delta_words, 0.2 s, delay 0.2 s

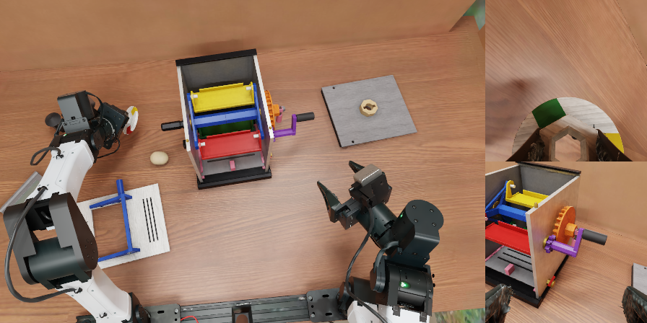R 183 677 210, -49 28 82, 85 -6 53, 69. L -329 846 426, 12 75 65, 53 -60 59, 32. Camera 947, -1 94 34, 100 1 0

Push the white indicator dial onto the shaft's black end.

R open 1 L right 34 up 36 near 38 tipaway 1 ccw 3 tipright 24 close 32
